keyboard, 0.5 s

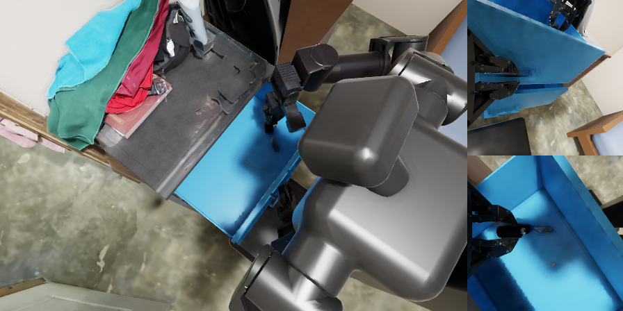R 142 907 390, -3 100 -3, -95 -4 -31, 26. L 189 973 151, 1 64 77, 65 58 -49, 15. Camera 835, 0 96 27, 100 0 0

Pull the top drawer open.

R> a58 f88 s51 i2 q9 l1 x26 L> x11
